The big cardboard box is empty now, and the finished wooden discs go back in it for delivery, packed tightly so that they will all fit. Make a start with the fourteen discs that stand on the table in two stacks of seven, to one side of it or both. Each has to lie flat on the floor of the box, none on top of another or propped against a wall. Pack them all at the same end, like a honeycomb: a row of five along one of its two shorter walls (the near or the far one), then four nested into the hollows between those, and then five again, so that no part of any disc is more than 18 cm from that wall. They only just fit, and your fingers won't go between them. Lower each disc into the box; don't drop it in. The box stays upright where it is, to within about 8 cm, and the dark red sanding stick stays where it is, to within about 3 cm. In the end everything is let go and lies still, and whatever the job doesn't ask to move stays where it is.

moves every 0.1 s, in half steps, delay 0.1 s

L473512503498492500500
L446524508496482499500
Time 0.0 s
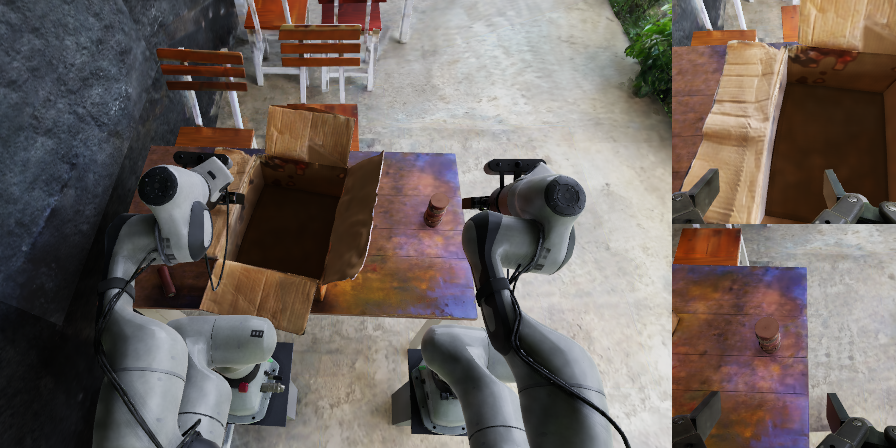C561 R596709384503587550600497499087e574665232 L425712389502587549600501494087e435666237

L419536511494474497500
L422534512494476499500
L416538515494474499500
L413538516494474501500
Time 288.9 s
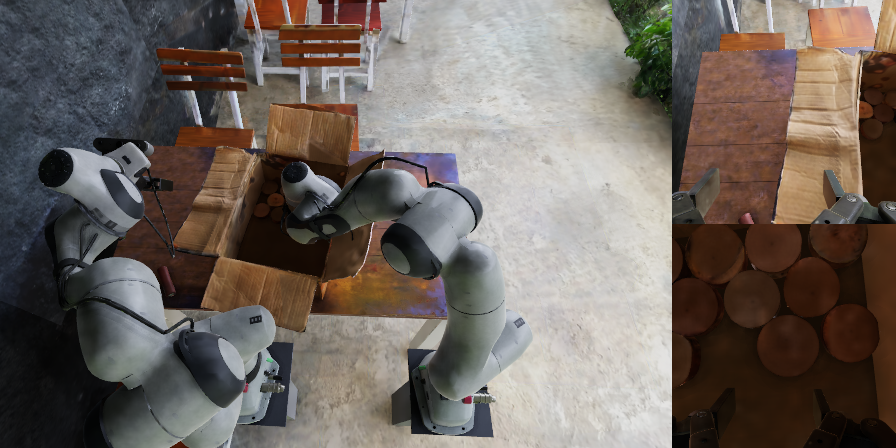C561 R476789415503599512595501467068e547658338 L380712398503587549600500494087e442646263

R540332495494496499500
R556346494492496500506
R569354493492496500506
R581362489492498500508
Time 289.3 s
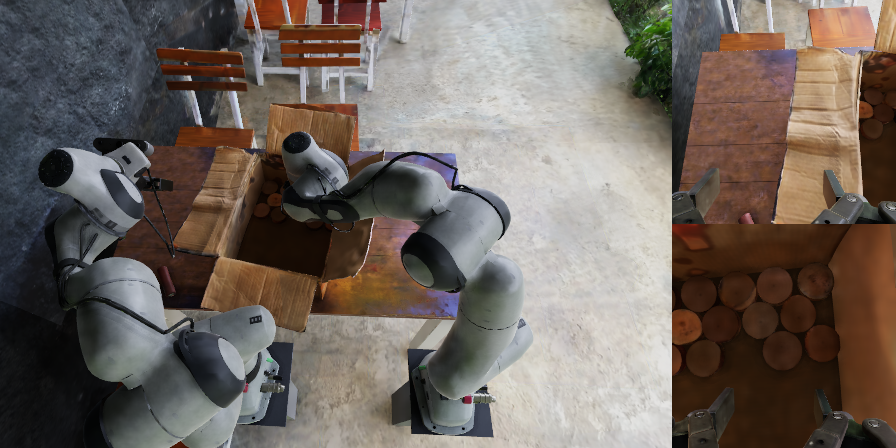C561 R481763418504599512595500470072e555649329 L380712398503587549600500494087e442646263

R590366487494498501500
R599374482494498501505
R608382478493496503500
R621394474493496503505
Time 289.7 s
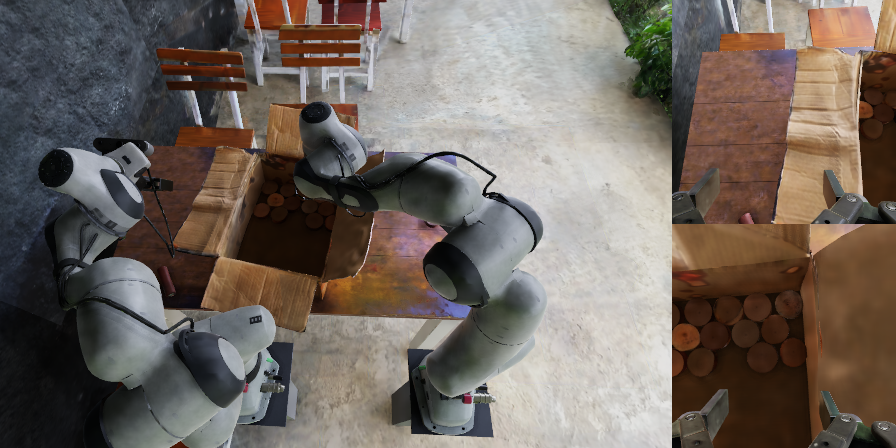C561 R494742421504599512596500472079e563643320 L380712398503587549600500494087e442646263

R630402472493496503500
R622422470494498501505
R608440469495498503500
R593454469495498503500
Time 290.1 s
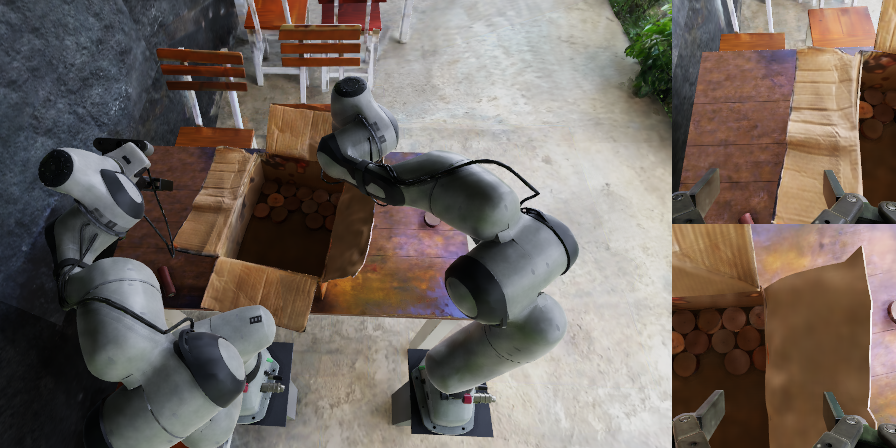C561 R512727422504599512597499474084e570639311 L380712398503587549600500494087e442646263

R567472470493500503500
R567480470493500503500
R572482473493498503500
R584482475495498505500
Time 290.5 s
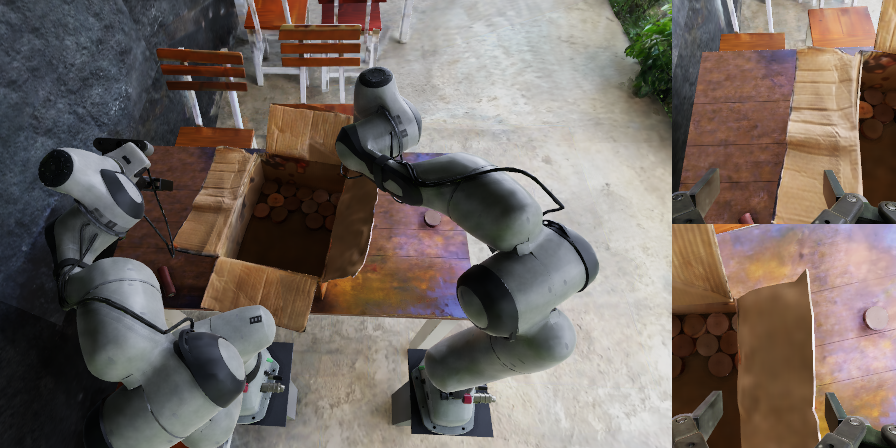C561 R524721421504599512597499475085e574638305 L380712398503587549600500494087e442646263

R572484473495498505500
R574492473495500505500
R577502472495498505500
R584508473495498505500
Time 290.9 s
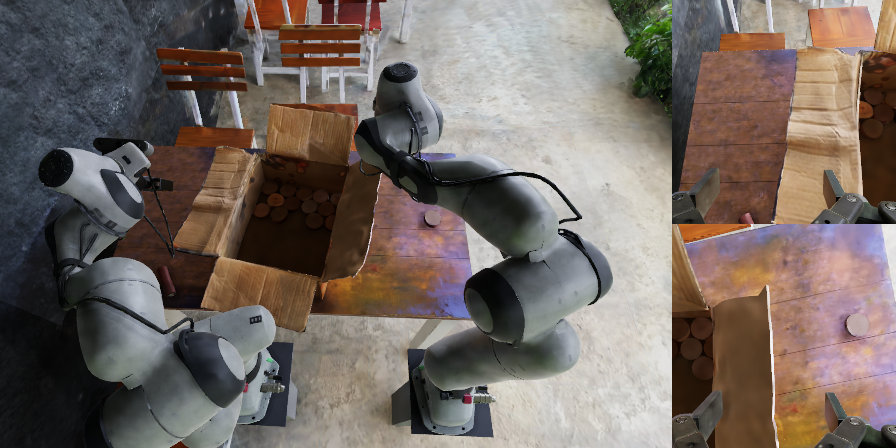C561 R537719422504599512597498477085e577637302 L380712398503587549600500494087e442646263

R568510474495500505500
R565522478497500506500
R563534481499498506500
R568544486499498506500
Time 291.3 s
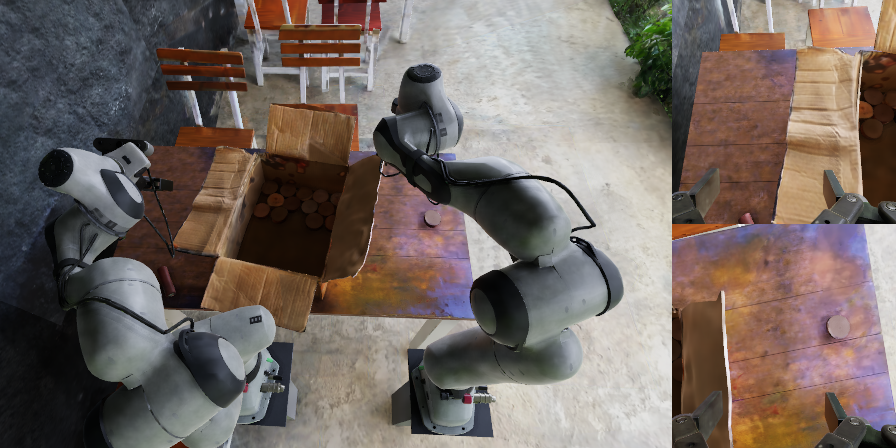C561 R549721421505599510597498478085e579637300 L380712398503587549600500494087e442646263

R556540486
R553548490
R549554491
R550566493501498504500
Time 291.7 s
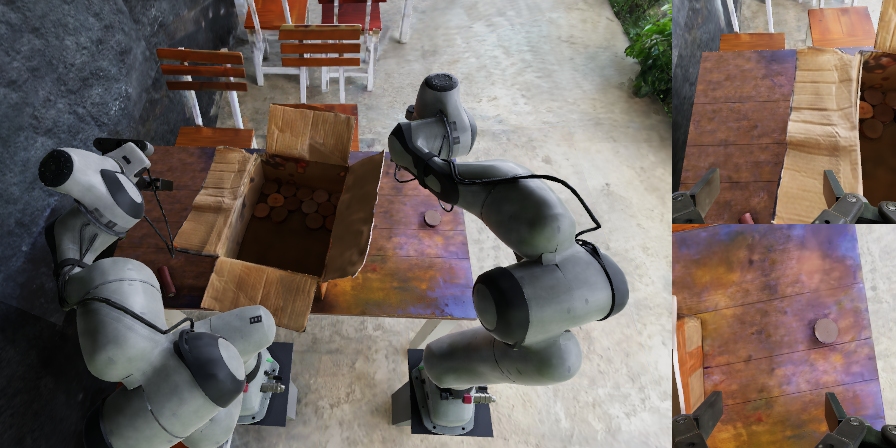C561 R560729422504599509598498479085e580637300 L380712398503587549600500494087e442646263

R540556493
R538564495
R536572501
R540582504
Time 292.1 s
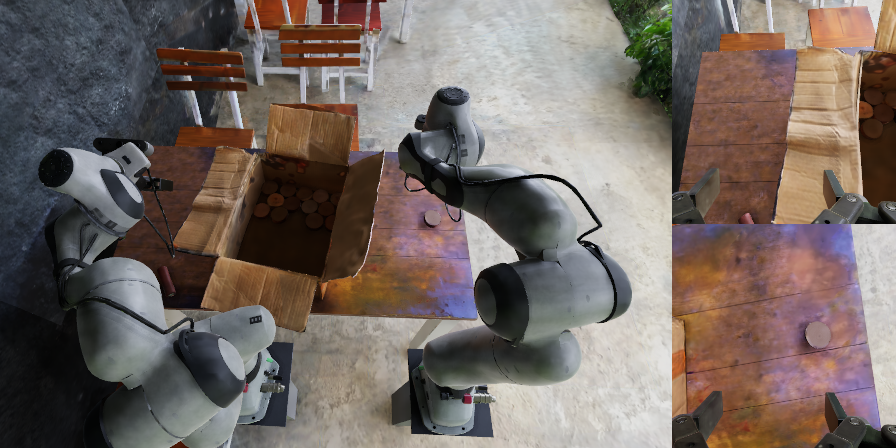C561 R566736422504599510598498480085e581637300 L380712398503587549600500494087e442646263

R534572502
R534576504
R532578504499498504500
R533586506
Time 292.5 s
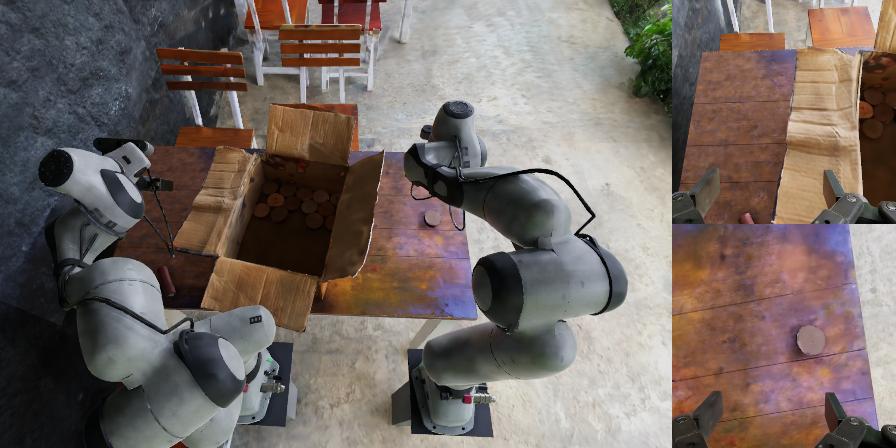C561 R573749423504599510598498480085e581638305 L380712398503587549600500494087e442646263

R526572503
R524576503
R522580504
R524588504
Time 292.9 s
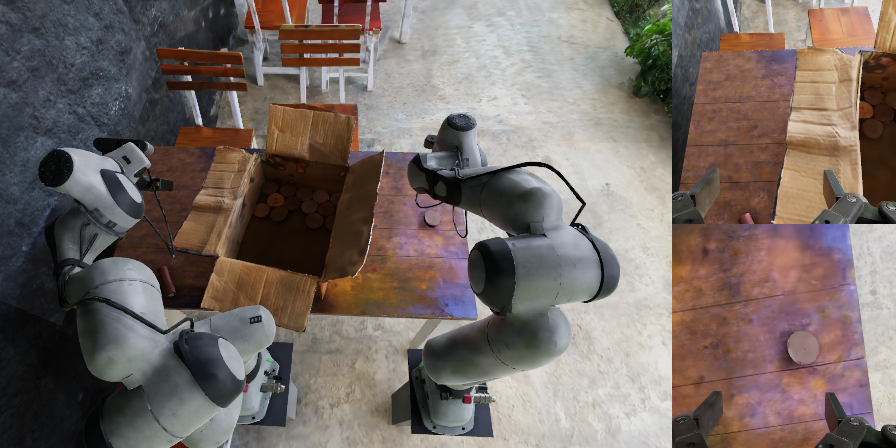C561 R578760425504599510598498482085e580639312 L380712398503587549600500494087e442646263

R520576502
R520578504
R520582504
R521590506
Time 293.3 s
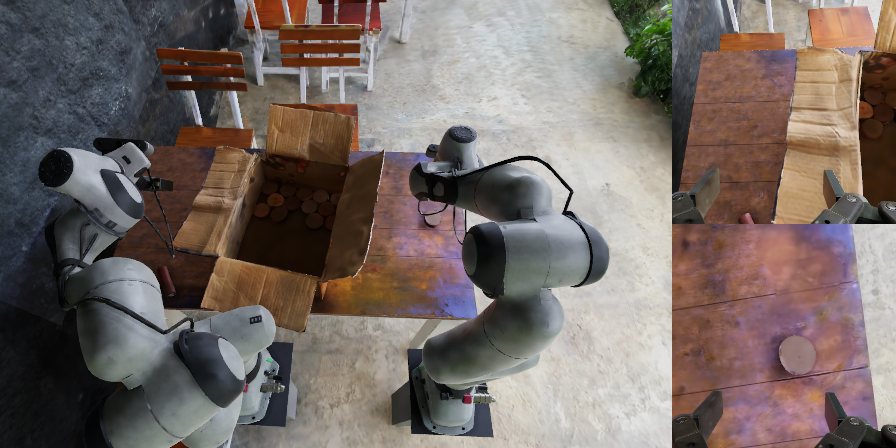C561 R581770426504599510598498482085e580640318 L380712398503587549600500494087e442646263

R518576501
R520580502
R518584503
R519588506
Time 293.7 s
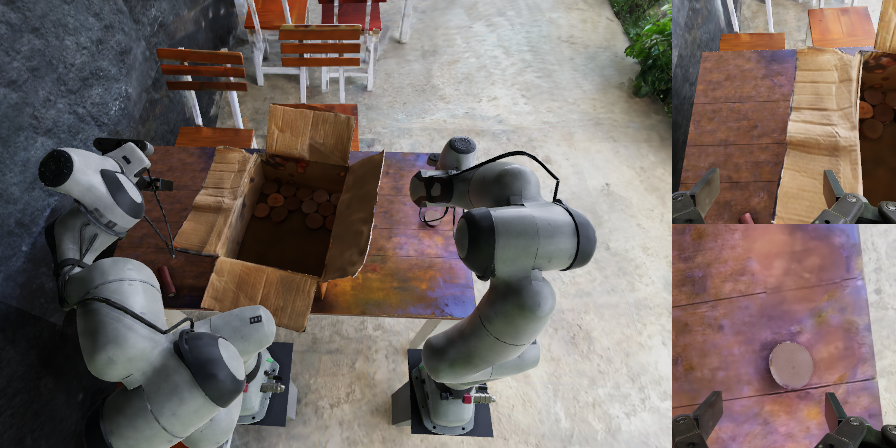C561 R584782427503599510598499482085e579644327 L380712398503587549600500494087e442646263

R516576503
R511570504
R507560505
R502552509
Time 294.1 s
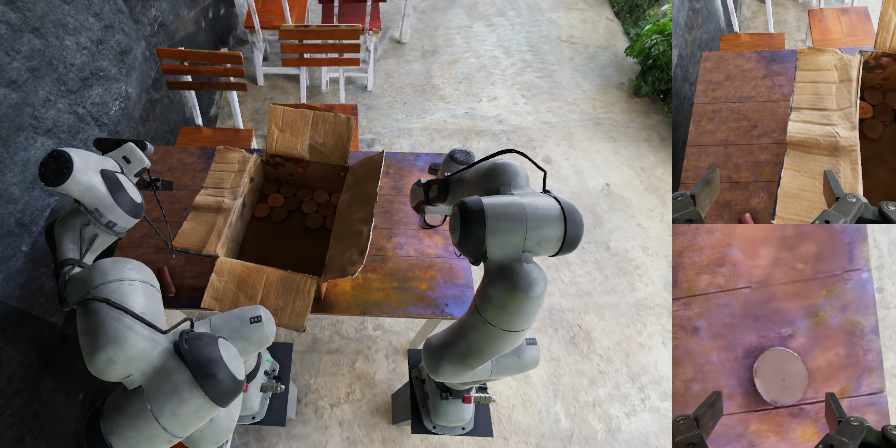C561 R587793426504599510598498482085e579648335 L380712398503587549600500494087e442646263

R500544508
R499538508
R497532506
R497528506
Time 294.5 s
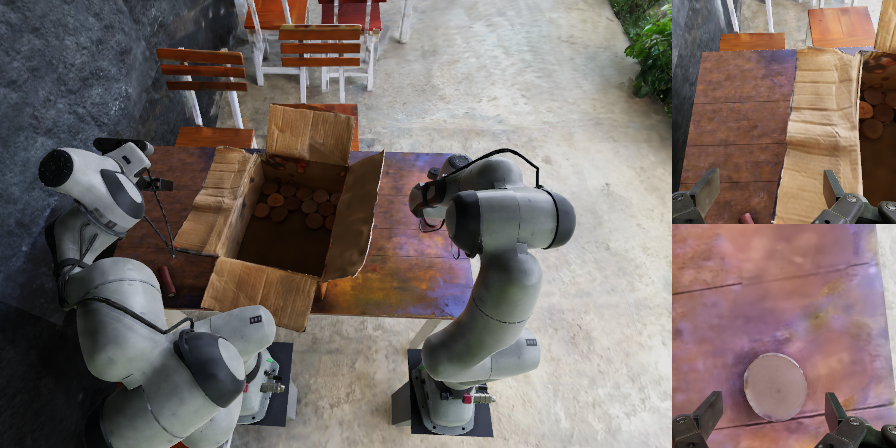C561 R588800427504599510598498482085e579651339 L380712398503587549600500494087e442646263

R497524506
R497524506
R499524506
R497520504
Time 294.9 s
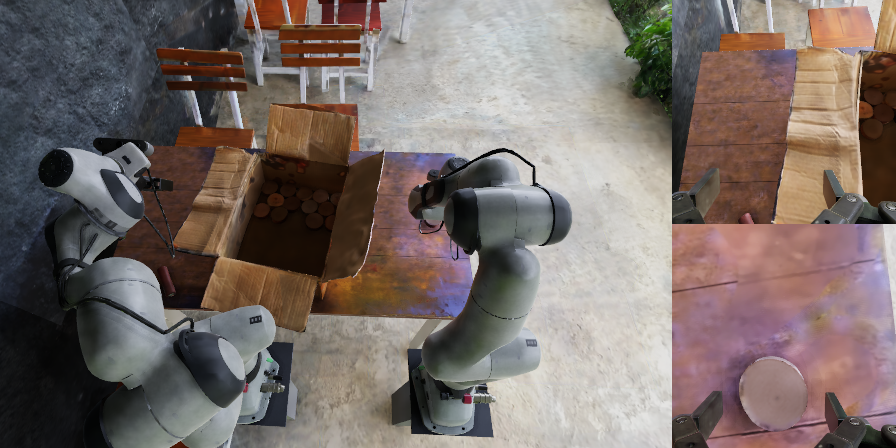C561 R589803427504599510598498482085e579652342 L380712398503587549600500494087e442646263

R497516504
R495510503
R495506503
R495504503
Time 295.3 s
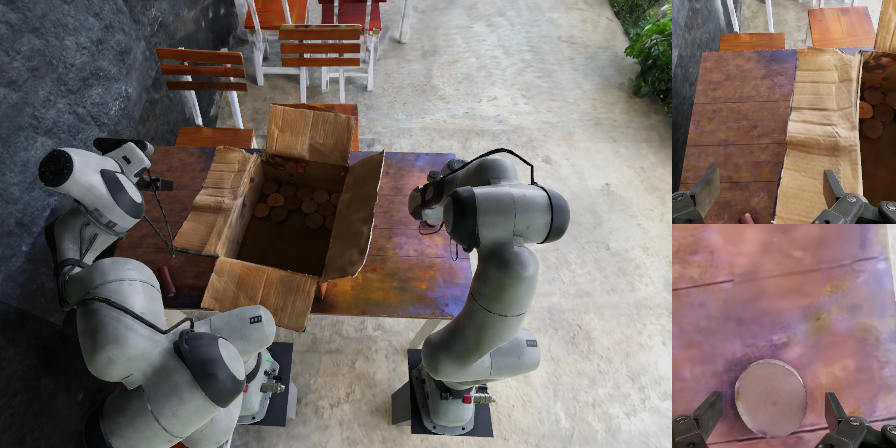C561 R589804428504599510598498482085e579653343 L380712398503587549600500494087e442646263

R494504501
R496504501
R498504502
hold
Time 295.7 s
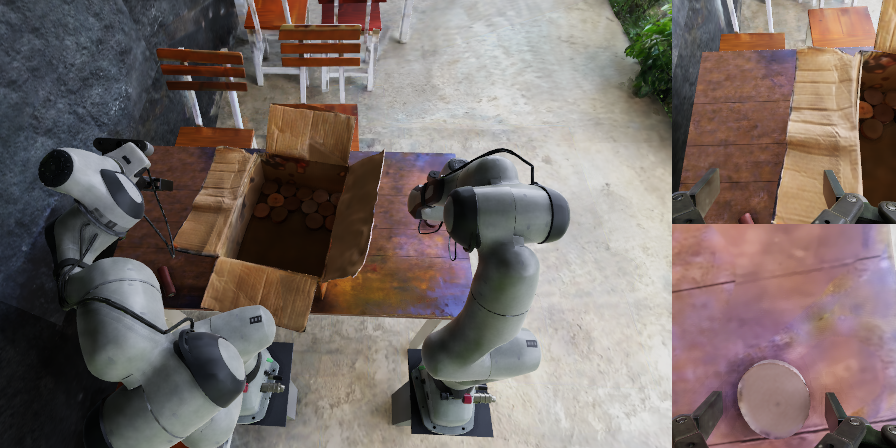C561 R588805428502599510598500481085e579653343 L380712398503587549600500494087e442646263

hold
hold
hold
hold
R500500498500498500460
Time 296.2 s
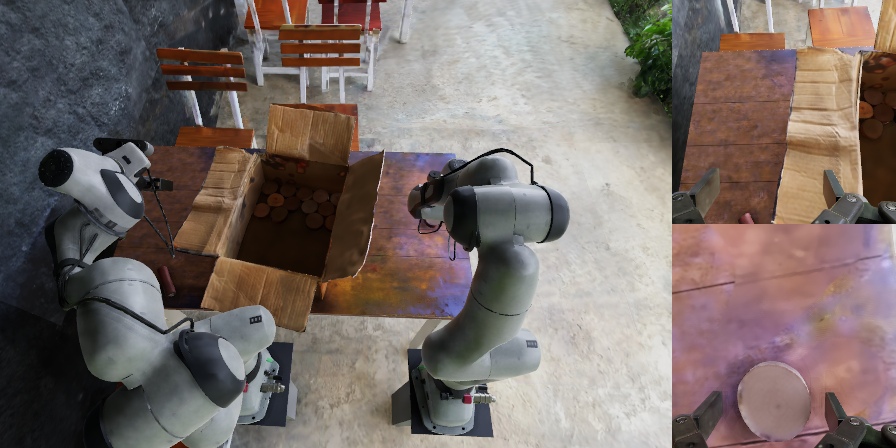C561 R588805428502599510598500481085e579654344 L380712398503587549600500494087e442646263

R500500498500498500460
R500500498500498500460
R500500498500500500473
R500500498500500500481
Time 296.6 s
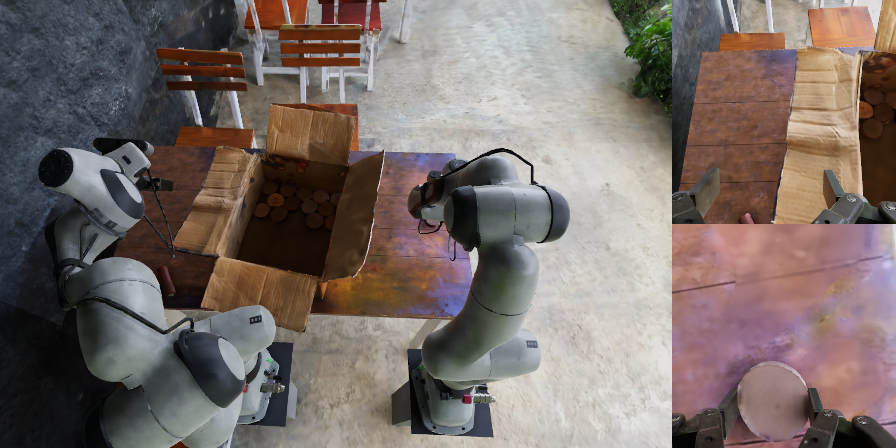C561 R588805428502599510598500481059e579654344 L380712398503587549600500494087e442646263

R500500498500500500481
R500500498500500500480
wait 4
R494452497
R491404494
R481360490
R473328481
